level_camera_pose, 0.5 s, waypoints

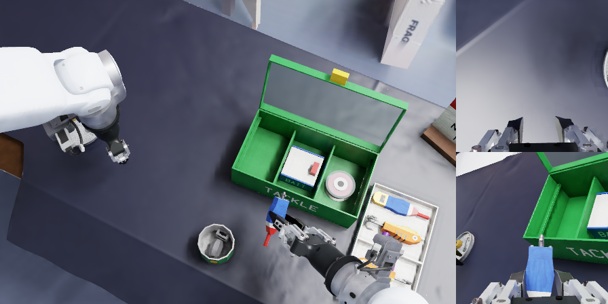R 95 880 236, -48 56 67, 79 61 5, 32. L -228 957 390, 0 100 -1, -50 0 87, 36. Camera 1026, 0 92 38, 100 0 0
R524720309452556567579561505032 L443739347500600499450500587036

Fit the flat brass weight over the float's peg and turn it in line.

R524720309452556567579561505020 L408741378500600500487500599038
